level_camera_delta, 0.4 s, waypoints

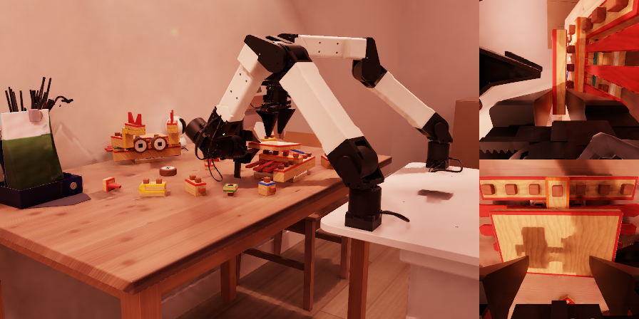R 101 200 1324, -7 100 4, -51 0 -86, 70. L 49 237 1286, 65 12 75, -6 99 -11, 15. Camera 334, 0 21 98, 100 0 0

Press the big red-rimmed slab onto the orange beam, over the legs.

R500499500500500499501 L501500499501500499485
